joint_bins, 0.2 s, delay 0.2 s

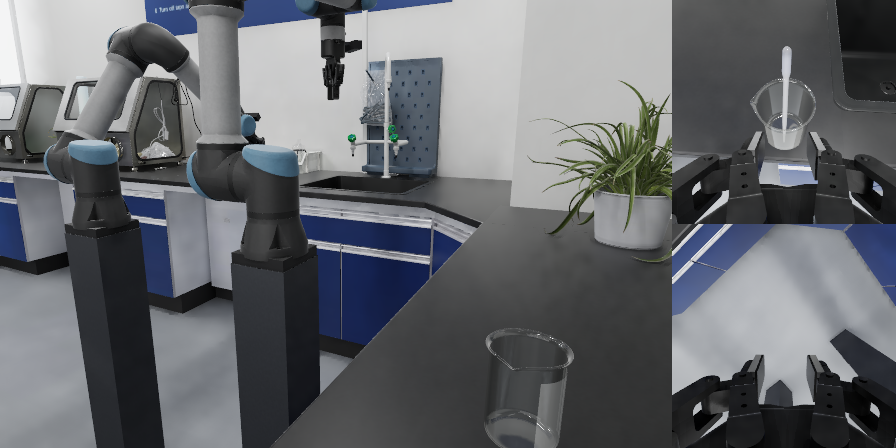R joints -182 -88 85 -87 -90 39, 507 -177 379, 0 0 -100, -65 -76 0, 35. L joints -189 -56 96 -171 -82 -9, 788 350 159, 66 4 -75, 6 -100 0, 35. Camera -795 -883 310, 86 46 -23, 47 -88 -1

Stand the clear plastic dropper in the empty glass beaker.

128 128 128 128 128 128 106 128 128 129 127 129 127 165
